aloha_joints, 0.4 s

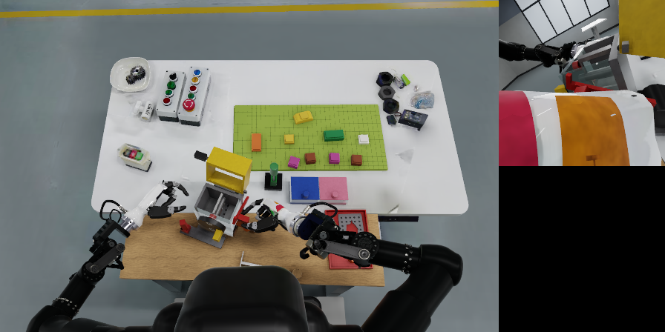R joints 54 -34 15 115 -27 -27 -32, 328 7 167, 0 100 -8, 90 -3 -44, 37, tips -71 108 181, -80 173 201, -69 120 145, -87 120 134, -108 124 127. L joints -10 39 -51 -78 66 -5 -26, 389 177 134, -8 -100 4, 99 -9 -12, 33, tips -1 139 171, 4 196 183, 17 144 132, 32 153 122, 53 161 116. Camera 19 -29 1207, 41 2 -91, 2 -100 -2
[-0.180, 0.683, -0.884, -1.363, 1.154, -0.089, -0.461, 0.35, -0.001, 0.139, 0.171, 0.004, 0.196, 0.183, 0.017, 0.144, 0.132, 0.032, 0.153, 0.122, 0.053, 0.161, 0.116, 0.935, -0.590, 0.256, 1.999, -0.477, -0.464, -0.563, 0.39, -0.071, 0.108, 0.181, -0.080, 0.173, 0.201, -0.069, 0.120, 0.145, -0.087, 0.120, 0.134, -0.108, 0.124, 0.127]

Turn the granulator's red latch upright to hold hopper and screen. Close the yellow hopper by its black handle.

[-0.317, 0.645, -0.902, -1.268, 1.206, -0.241, -0.446, 0.42, -0.001, 0.139, 0.171, 0.004, 0.196, 0.183, 0.017, 0.144, 0.132, 0.032, 0.153, 0.122, 0.053, 0.161, 0.116, 0.935, -0.590, 0.256, 1.999, -0.477, -0.464, -0.563, 0.45, -0.071, 0.108, 0.181, -0.080, 0.173, 0.201, -0.069, 0.120, 0.145, -0.087, 0.120, 0.134, -0.108, 0.124, 0.127]
